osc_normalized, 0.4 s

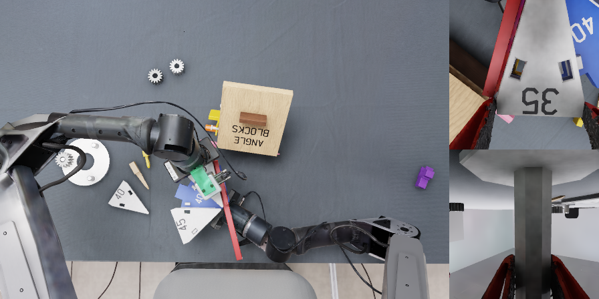R 266 68 79, 50 80 -33, -85 53 0, 24. L 335 71 195, -14 -9 -99, -51 86 0, 67. Camera 279 0 995, 11 1 -99, -2 -100 -1

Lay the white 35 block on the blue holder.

[0.000, 0.000, 0.000, 0.000, 0.000, 0.000, 1.00, 0.007, 0.012, -0.018, 0.000, 0.000, 0.000, 0.48]
